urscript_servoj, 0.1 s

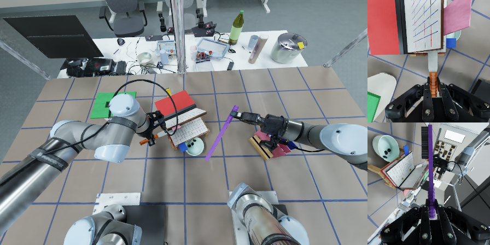R joints 49 -107 126 -48 -17 95, 429 -226 335, 44 89 -15, -28 29 91, 20. L joints -103 -85 -118 -67 89 54, 384 151 197, 0 0 -100, -91 -41 0, 21. Camera 181 -34 810, 42 3 -91, -2 -100 -5
servoj([0.8630, -1.8594, 2.1941, -0.8394, -0.3015, 1.6565]) # right
rq_move(196) # right
servoj([-1.7922, -1.4799, -2.0540, -1.1767, 1.5606, 0.9406]) # left
rq_move(195) # left

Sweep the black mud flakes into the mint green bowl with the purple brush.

servoj([0.9035, -1.8263, 2.1864, -0.9108, -0.3712, 1.7032]) # right
rq_move(255) # right
rq_move(255) # left
